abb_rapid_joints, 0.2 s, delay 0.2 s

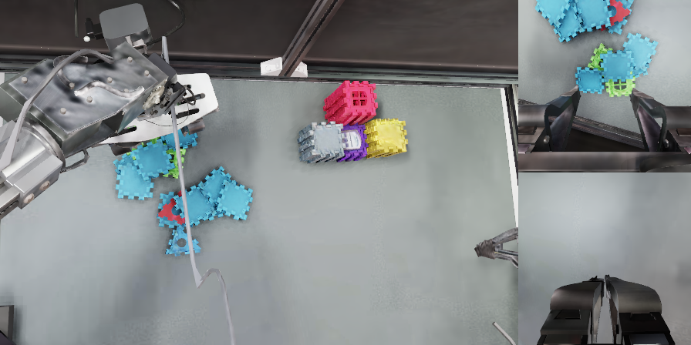R joints -44 -28 58 20 40 34, 134 -256 106, 9 42 -90, 1 -91 -42, 0. L joints 48 11 14 -1 58 -61, 306 194 106, 4 -7 -100, -28 96 -8, 55. Camera 144 192 713, 16 -20 -96, -5 -98 20
T_ROB_R: MoveAbsJ [-43.5,-28.3,58.0,20.3,39.8,33.6], vmax, fine, tool0;
T_ROB_R: g_MoveTo 0.0;
T_ROB_L: MoveAbsJ [47.6,11.4,14.1,-0.6,57.8,-61.2], vmax, fine, tool0;
T_ROB_L: g_MoveTo 55.2;

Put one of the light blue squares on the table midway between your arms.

T_ROB_R: MoveAbsJ [-43.6,-28.3,58.1,20.9,39.8,32.5], vmax, fine, tool0;
T_ROB_L: MoveAbsJ [53.1,17.9,12.4,-11.2,60.9,-53.9], vmax, fine, tool0;
